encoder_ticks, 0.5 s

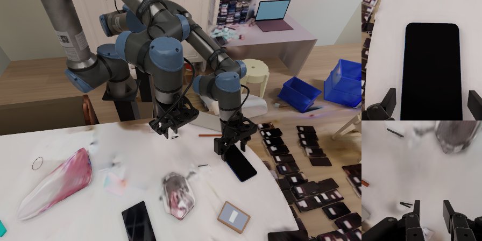R joints -126 -91 -117 -62 90 16, 286 -601 144, -1 0 -100, -79 -61 0, 31. L joints -139 -159 -37 -50 86 9, 527 -601 11, 21 -36 -91, -86 -50 0, 87. Camera 339 -1005 687, -3 65 -76, 100 5 0
616,1014,712,1343,3075,2228,31,470,237,1624,1485,3022,2155,87

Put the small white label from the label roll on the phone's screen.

686,1072,637,1360,3076,2298,31,482,326,1558,1461,3017,2166,88
